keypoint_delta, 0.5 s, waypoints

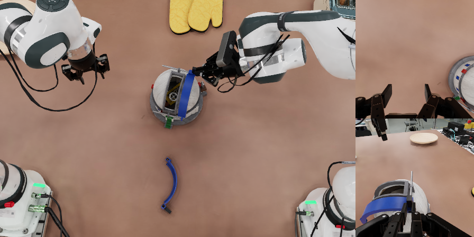R 70 895 547, -77 60 20, 26 1 96, 13. L -285 867 505, -1 100 2, 95 0 30, 65. Camera 1090, 0 92 38, 100 0 0

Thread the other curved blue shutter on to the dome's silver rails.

R501501500495499486503500515 L500500500497500500505500503
